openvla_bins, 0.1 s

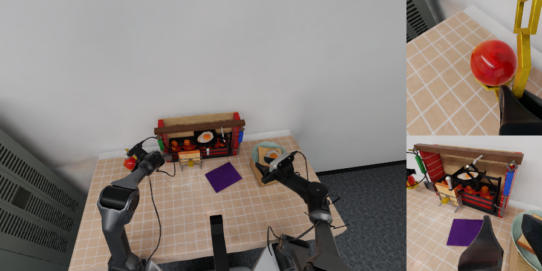R 240 110 783, -53 -36 77, 82 -44 36, 42. L -321 137 978, -57 17 81, 57 -62 53, 7. Camera 939, -3 -65 -76

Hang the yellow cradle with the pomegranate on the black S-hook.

128 128 128 128 128 128 110 137 131 124 128 130 131 0
